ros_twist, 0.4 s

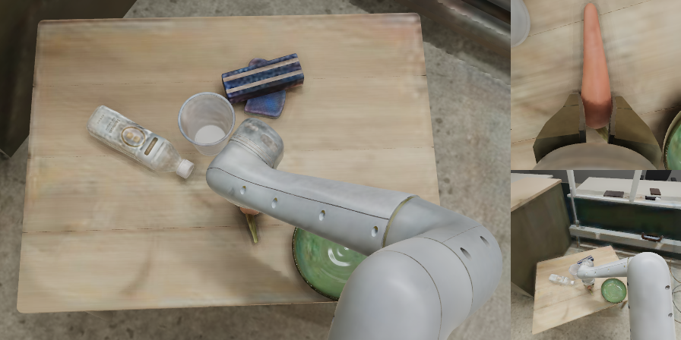R 523 40 17, 0 -1 -100, 1 -100 1, 39. Camera 229 -39 1231, 28 7 -96, 24 -97 0

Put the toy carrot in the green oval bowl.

twist: {linear: {x: 0.001, y: 0.001, z: 0.024}, angular: {x: 0.00, y: 0.00, z: 0.00}}
gripper: {position: 0.000}
